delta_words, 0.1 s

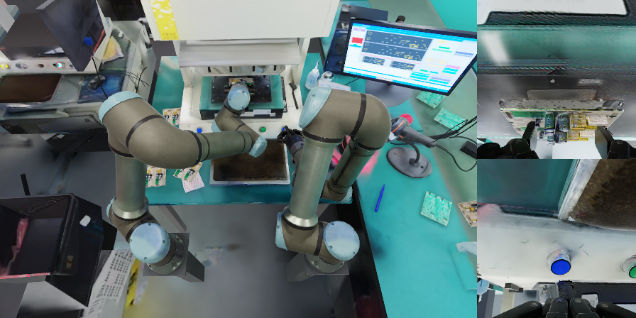R 193 985 704, -16 43 89, -98 -1 -18, 1. L -14 888 871, 0 61 79, -100 0 0, 61. Camera 1090, -2 87 49, 100 2 0

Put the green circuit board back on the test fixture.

R right 0 close 1 L down 4 tipaway 0 close 41
